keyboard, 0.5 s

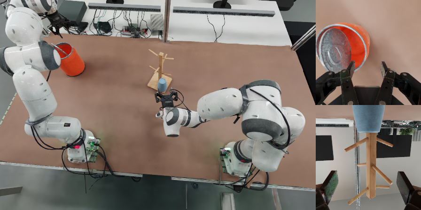R 54 911 520, -11 18 98, -99 -1 -11, 84. L -656 795 895, -2 100 -3, 67 4 75, 53. Camera 1097, 1 92 40, 100 -1 0

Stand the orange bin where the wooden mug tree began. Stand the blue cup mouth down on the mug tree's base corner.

R> x1
